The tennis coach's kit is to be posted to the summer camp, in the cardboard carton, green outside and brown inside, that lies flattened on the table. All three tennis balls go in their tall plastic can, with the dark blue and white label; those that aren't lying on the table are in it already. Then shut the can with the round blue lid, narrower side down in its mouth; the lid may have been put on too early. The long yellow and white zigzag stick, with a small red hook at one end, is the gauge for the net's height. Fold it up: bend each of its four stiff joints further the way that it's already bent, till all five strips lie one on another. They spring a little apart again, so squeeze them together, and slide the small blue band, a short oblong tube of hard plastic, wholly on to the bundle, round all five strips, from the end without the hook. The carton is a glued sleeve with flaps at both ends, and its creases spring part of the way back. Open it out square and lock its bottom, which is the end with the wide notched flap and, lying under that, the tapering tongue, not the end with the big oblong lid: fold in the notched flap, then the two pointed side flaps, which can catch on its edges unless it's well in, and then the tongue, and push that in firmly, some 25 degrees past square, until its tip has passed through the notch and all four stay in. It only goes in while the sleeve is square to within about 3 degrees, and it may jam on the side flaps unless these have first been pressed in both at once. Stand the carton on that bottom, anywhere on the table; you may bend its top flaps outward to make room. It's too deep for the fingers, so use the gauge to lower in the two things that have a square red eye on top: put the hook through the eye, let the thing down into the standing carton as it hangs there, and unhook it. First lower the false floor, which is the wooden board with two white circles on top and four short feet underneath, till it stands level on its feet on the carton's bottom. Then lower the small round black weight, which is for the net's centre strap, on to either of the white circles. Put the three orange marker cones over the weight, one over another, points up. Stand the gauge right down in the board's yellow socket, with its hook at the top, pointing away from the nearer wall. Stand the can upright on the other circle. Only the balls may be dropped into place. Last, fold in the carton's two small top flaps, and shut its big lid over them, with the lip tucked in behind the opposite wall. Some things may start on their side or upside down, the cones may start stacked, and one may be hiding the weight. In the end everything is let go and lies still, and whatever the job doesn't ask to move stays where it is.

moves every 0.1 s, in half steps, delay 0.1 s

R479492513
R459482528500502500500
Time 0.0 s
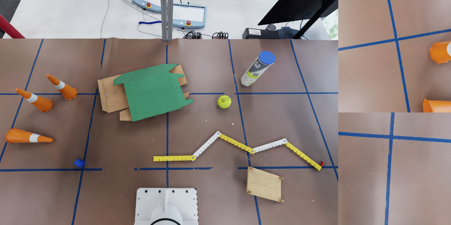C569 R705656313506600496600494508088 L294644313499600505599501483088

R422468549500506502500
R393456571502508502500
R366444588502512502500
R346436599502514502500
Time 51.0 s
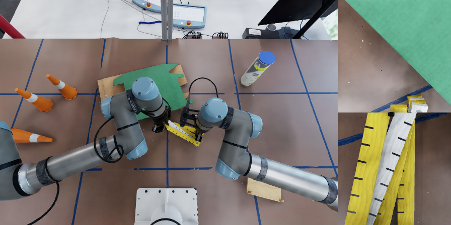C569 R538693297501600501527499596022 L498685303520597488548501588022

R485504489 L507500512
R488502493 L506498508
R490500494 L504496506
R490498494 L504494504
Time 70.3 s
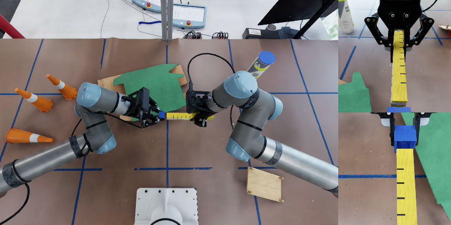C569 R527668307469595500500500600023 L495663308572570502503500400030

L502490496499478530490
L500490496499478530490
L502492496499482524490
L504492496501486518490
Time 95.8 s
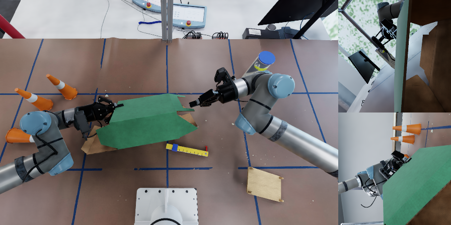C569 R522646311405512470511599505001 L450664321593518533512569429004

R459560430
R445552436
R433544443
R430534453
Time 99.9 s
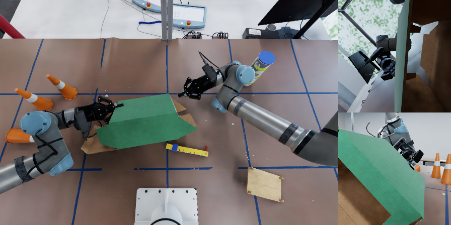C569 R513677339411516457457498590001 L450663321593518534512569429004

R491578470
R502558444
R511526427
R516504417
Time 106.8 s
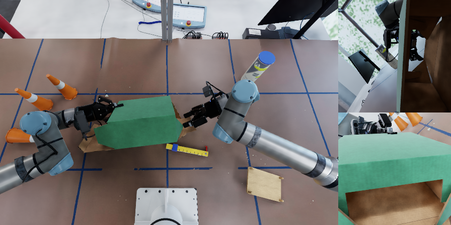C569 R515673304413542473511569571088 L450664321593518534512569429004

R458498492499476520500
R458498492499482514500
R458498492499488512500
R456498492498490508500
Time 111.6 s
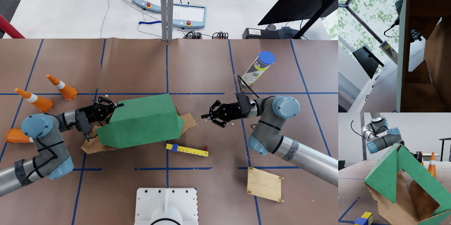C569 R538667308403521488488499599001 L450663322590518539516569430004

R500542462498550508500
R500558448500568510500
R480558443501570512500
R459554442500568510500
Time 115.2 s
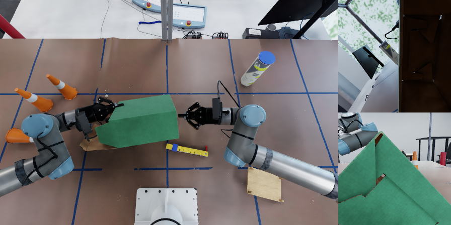C569 R516670311402521506506500600001 L451663322590518539516569430004

R614496505502486500500
R598496504502488500500
R568496503502492502500
R544496502
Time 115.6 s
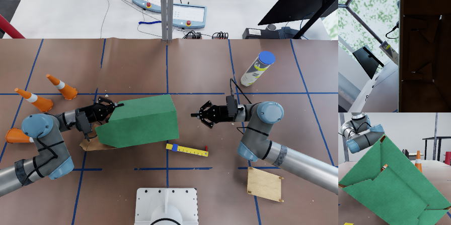C569 R528670311402521501501500600001 L451663322591518539516569430004

R524496501
R512498501
R506498502
R504498502
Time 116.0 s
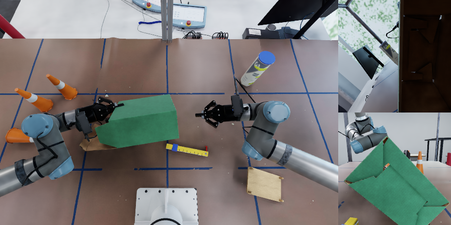C569 R532670311402520500500500600001 L451663322591518539516569430004

R502498504
hold
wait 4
R496488500472504501500 L498474500
R494478500442510504500 L498448500
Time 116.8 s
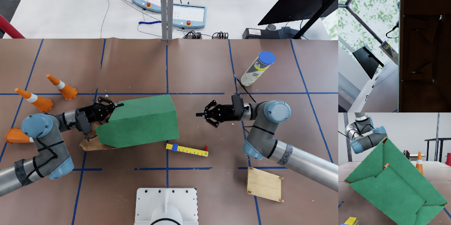C569 R533669311402520500500500600001 L450663322590518539516569430004

R492464498408514506500 L514418535512496509497
R488450499382516509500 L527396571525492519497
R488440495364516510500 L543372612539486530497
R490434490352514508500 L556352644552484540497
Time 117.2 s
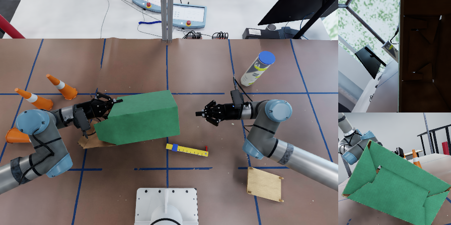C569 R532666311402518498504532594001 L451655326589520541515573433004

R489428484346510507500 L563334657556482546497
R491424478344504503500 L565318663558482552497
R495420466344498497500 L569304657556484554497
R498416456346492493500 L570294649554486556497
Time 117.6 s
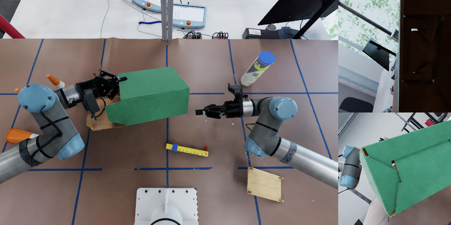C569 R530656309401512493506586550001 L460634346581526553502589454004

R509410432351480478500 L578286635551490558497
R520404411355468470500 L583282623549492560497
R549406376380452451500 L595280604545498564497
R578410349403436438500 L606280588541502566497
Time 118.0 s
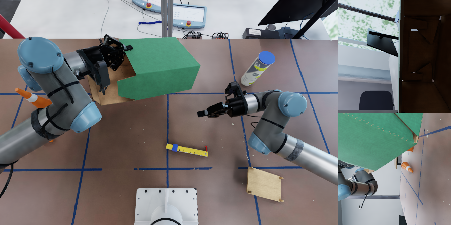C569 R531647303403510479511599499001 L468612361572531562484595471004

R615432343447424426500 L629288563539512572497
R646452348485416423500 L646296544535520579497
R677480378523414423500 L673328511534536591497
R700500411551412428500 L693358484532550601497
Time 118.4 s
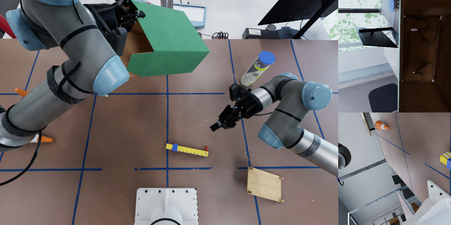C569 R545637282423528443545587481001 L485585371563542565451587490004

R719514461573414431500 L704426447531574611497
R732520502587416434500 L707484419527594619497
R735510554597420436500 L686556392525612617497
R732500594603426438500 L665612373521626613497
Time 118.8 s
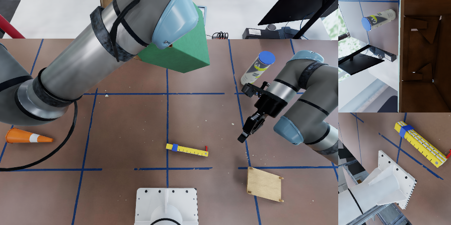C569 R571639276459564435567570527001 L509578366556564553419554520004

R714472629606434443500 L628656362516634601497
R697446652608438447500 L600684358514638591497
R653418654600446462500 L568702353509640578497
R614396647595452474500 L546712352507640568497
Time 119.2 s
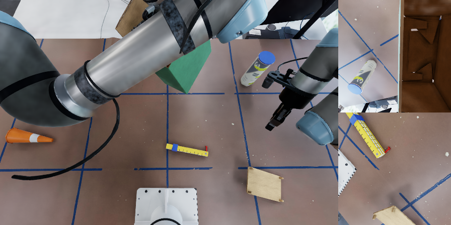C569 R594637289489590459566537565001 L523594352548582532424520562004

R567394619578460487500 L524708355502634554497
R530398593562466497500 L508700360500628544497
R511426560542476502500 L497676374497610532497
R501452534526484503500 L491654388497596524497
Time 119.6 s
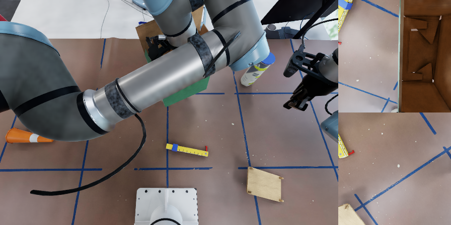C569 R605624306501600494553505585001 L526622333536593507472503596004

R499472516514492503500 L493622420497568516497
R498486506506496502500 L494600448496544510497
R500494502 L495584470498524506497
L497572484498512502497
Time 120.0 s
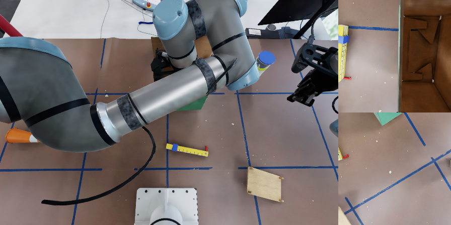C569 R604621308500600499550500587001 L526635325531595498497503600004

L498552490
L500536494
L500522496
L500512496
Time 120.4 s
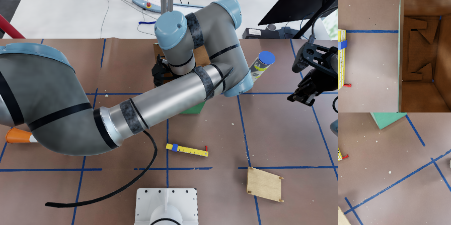C569 R605621308500600500550500587001 L525642324530595496500504600004

L500508496500500500526
L500506496500500500526
L500504498500500500526
L500504498500500500526
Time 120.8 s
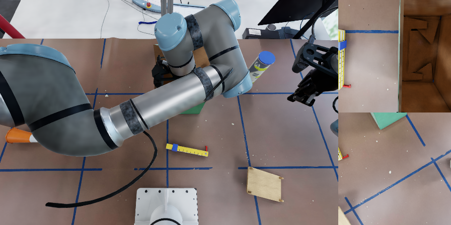C569 R605621308500600499550500587001 L525642324530595496500504600010

L500502498500500500515
hold
hold
hold
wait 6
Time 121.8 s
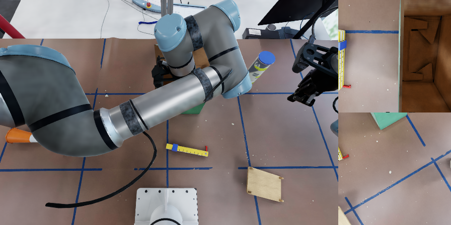C569 R605620308500600500550500587001 L525643323530595496500504600031

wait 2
L492474500
L484448503
L490414496498506492500
L498388490495510484500
L535364466488522458500
L570346445483534437500
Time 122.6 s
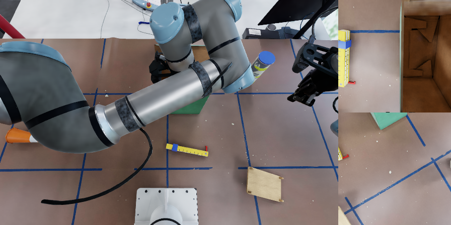C569 R605620308500600500550500587001 L525632322534594494503506600031

L598322442492550416500
L616300443506562400500
L626284457525564393500
L633276470539562390500
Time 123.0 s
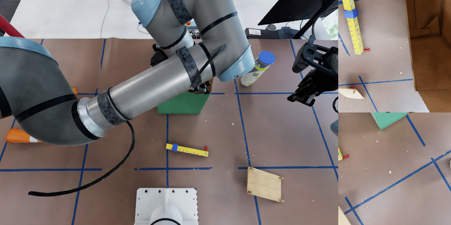C569 R605620308500600500550500587001 L536614316559579483522504597031

L641274474546552394500
L647274476546544398500
L653278463540536404500
L656282451534532410500
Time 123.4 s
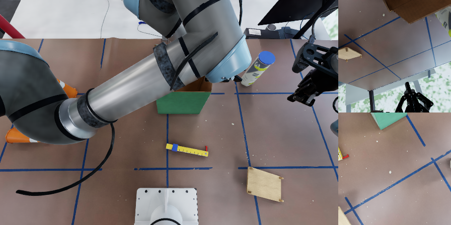C569 R605620308500600500550500587001 L553588313584550478539474588031

L655288429526530417500
L652292411521532423500
L645292392519534427500
L637296378517536431500
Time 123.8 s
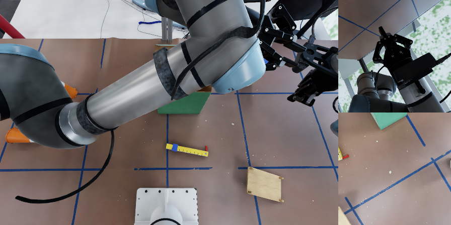C569 R605621308500600499550500587001 L572563306593521471536450579031

L626302362519540435500
L616306351519542437500
L603310337523546439500
L593312328527548439500
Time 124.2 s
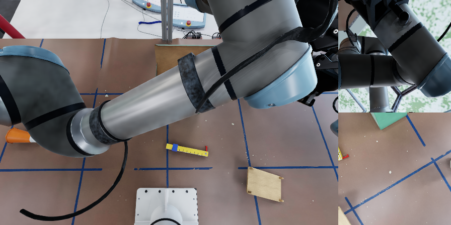C569 R605621308500600499550500587001 L590537288589496454531433567031

L576320315537552438500
L562326305547554436500
L531396331578560441500
L504462362608562443500
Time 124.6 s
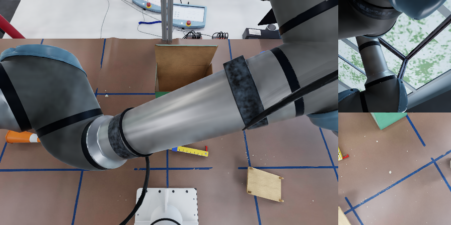C569 R605621308500600499550500587001 L599516266574484434525416548031

L471550431626560455500
L450618494639556466500
L433658567620544487500
L425678615598530504500
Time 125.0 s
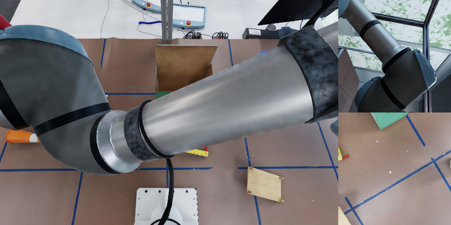C569 R605621308500600499550500587001 L596521257556507418515401501031

L414680648571516521500
L407676666551504534500
L393666675536494541500
L382662679524488547500
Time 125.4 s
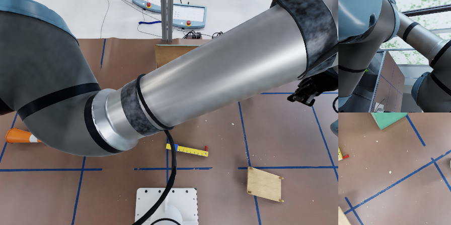C569 R605621308500600499550500587001 L585545275547541422521409465031

L368650680516482549500
L356642678510478550500
L341630673506474550500
L329622667502470550500
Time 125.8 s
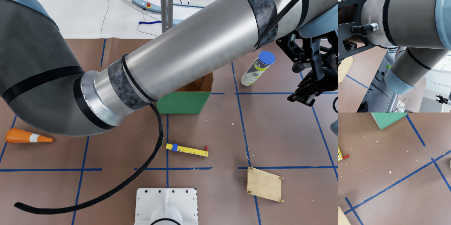C569 R605621308500600499550500587001 L572561294543554428539417461031

R476492509500496502500 L315614658500470550500
R455484520500494502500 L304608649498468550500
R417474536500488506500 L294600635496468548500
R386464549500482510500 L283594625494470548500
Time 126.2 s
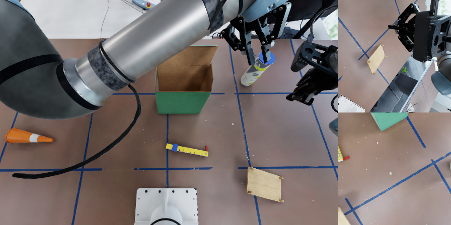C569 R602620309500600500549500587001 L551576313539563433560427467031

R357454562501474514500 L272586608494470548500
R335446571503468516500 L264582596492472546500
R319442578503462518500 L257576574492476544500
R311438580505460520500 L252574559494480542500
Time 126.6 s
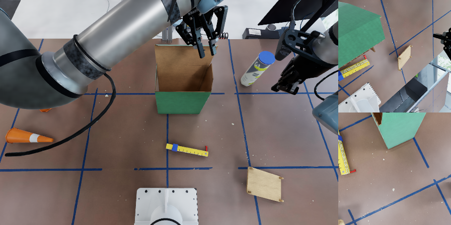C569 R584614317494600500538502592001 L521588328534569436579442479031

R307438580505458522500 L255582523503500532500
R305436582505456522500 L257592492513522519500
R303436582507456522500 L264602462526548505500
R303436582507458522500 L269610442536568494500
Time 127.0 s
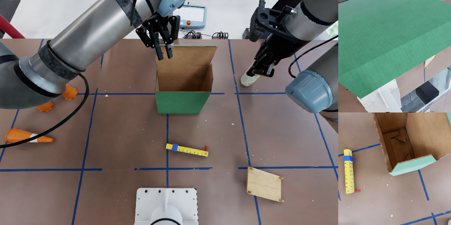C569 R561607327485599500521503598001 L492599330524574437585453476031

R315440578507462520500 L271608426545586486500
R327442571507468518500 L272604418553598482500
R354452560507474514500 L280584413563608479500
R376458551504480510500 L286562415571612477500
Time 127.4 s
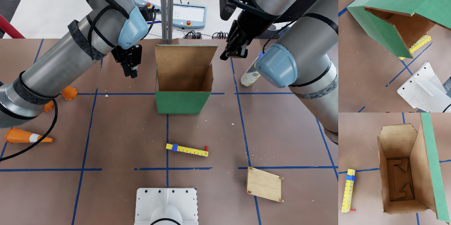C569 R539600337477597500506501600001 L464612321507584447566456439031

R415472534502486506500 L311526424577610477500
R445482520502492504500 L331494433581606477500
R468490511 L382482453563580483500
R484494505 L427480469544554488500
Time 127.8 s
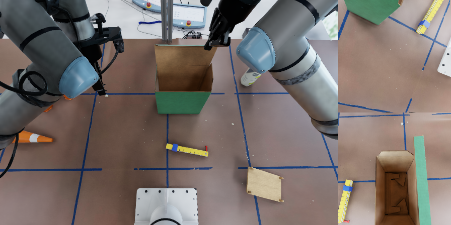C569 R530597341475597500501500600001 L441616312497597475527477407031

R492498502 L461484484526530493500
R496498500 L482490493514514497500
L492494496506506498500
L496496500
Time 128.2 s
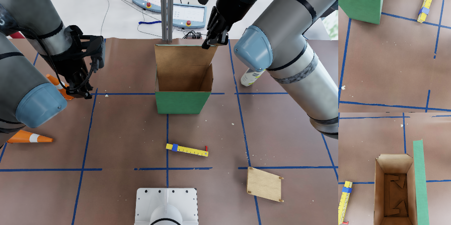C569 R529596341475597500501500600001 L436614310498599486515486402031

hold
hold
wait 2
L484482495518516495500
L465466485534532493500
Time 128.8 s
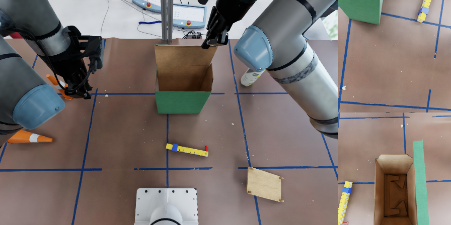C569 R529596341475597500500500600001 L436614310498599486514487402031

L496466492532532491500
L530474501526524491500
L589484514516516489500
L635492526507508488500
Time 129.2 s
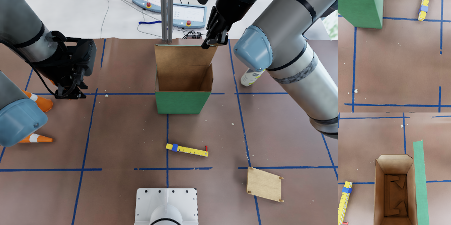C569 R529596341475597500500500600001 L435610309500600498503498400031

L678496536503504484500
L706498543501502482500
L722502547501500480500
L732506548499500478500
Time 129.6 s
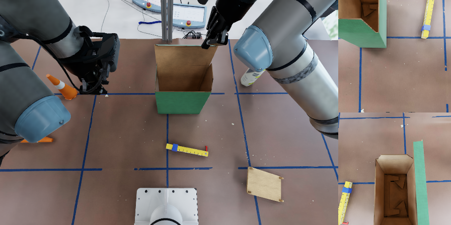C569 R529596341475597500500500600001 L454609314507600500500500400031

L734520548499500476500
L734534548499500476500
L710562541499500478500
L688588536499500480500
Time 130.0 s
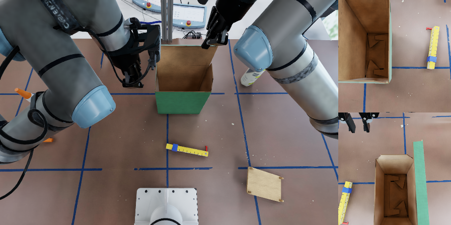C569 R529596341475597500500500600001 L481611320516599500500500400031

L637600526499500486500
L597606518499500488500
L562598509500500492500
L542588502
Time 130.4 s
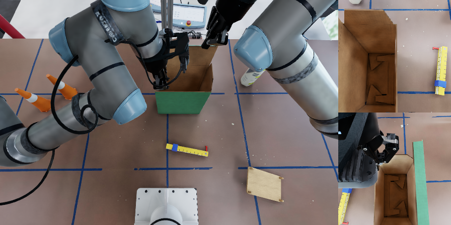C569 R529596341475597500500500600001 L501623324524597500500500400031

L528584501
L522580499
L520574497
L518572497
